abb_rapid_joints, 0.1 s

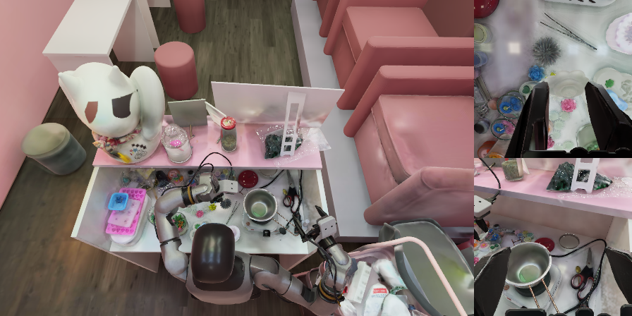R joints 38 -63 -107 -22 81 74 50, 166 -275 331, 88 38 -27, 39 -92 -1, 82. L joints -103 39 -69 -4 -27 78 -75, 283 19 164, 4 -22 -97, -100 -4 -3, 28. Camera -102 -50 1135, 51 1 -86, 2 -100 1
T_ROB_R: MoveAbsJ [38.0,-63.1,-107.1,-22.4,81.3,73.7,50.4], vmax, fine, tool0;
T_ROB_R: g_MoveTo 81.8;
T_ROB_L: MoveAbsJ [-103.1,38.6,-69.2,-3.8,-27.1,78.3,-75.1], vmax, fine, tool0;
T_ROB_L: g_MoveTo 28.2;

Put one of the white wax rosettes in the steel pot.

T_ROB_L: MoveAbsJ [-112.5,21.1,-70.8,15.7,-26.5,78.9,-78.4], vmax, fine, tool0;
T_ROB_L: g_MoveTo 0.0;
